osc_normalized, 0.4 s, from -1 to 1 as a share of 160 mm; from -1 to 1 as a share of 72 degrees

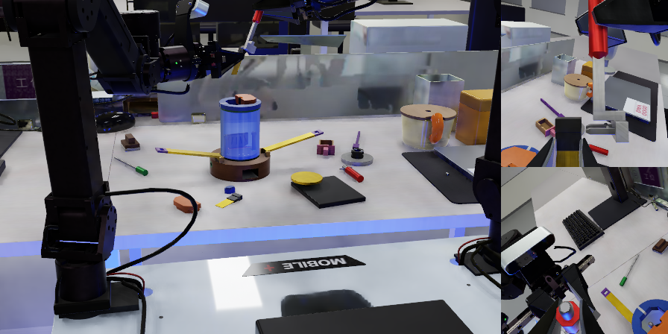R 355 -5 321, 27 93 -25, 80 -36 -48, 13. L 343 42 240, 36 -93 1, -92 -35 19, 17. Camera -726 238 437, 92 -19 -35, -20 -98 1

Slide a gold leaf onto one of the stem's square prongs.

[0.000, 0.000, 0.000, 0.000, 0.000, 0.000, 1.00, -0.017, -0.003, -0.004, 0.004, 0.006, 0.000, 1.00]
